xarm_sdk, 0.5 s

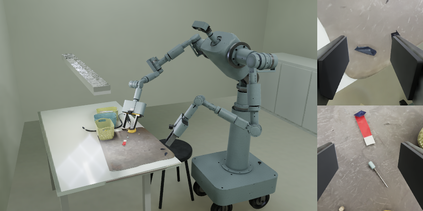R 682 -22 83, 42 46 -78, 75 -66 1, 65. L 514 272 83, 48 -23 -85, -42 -91 0, 46. Camera 1092 1675 866, -32 -88 -34, -94 34 0
right.set_servo_cartesian([682.5, -22.1, 83.2, 179.0, -38.3, 49.1])
right.set_gripper_position(627)
left.set_servo_cartesian([514.1, 272.3, 83.4, 179.8, -32.1, -24.8])
left.set_gripper_position(440)

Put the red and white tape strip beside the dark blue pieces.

right.set_servo_cartesian([717.7, 28.3, 46.7, 178.8, -41.0, 60.0])
right.set_gripper_position(615)
left.set_servo_cartesian([492.2, 353.4, 98.0, 180.1, -28.3, -29.8])
left.set_gripper_position(436)
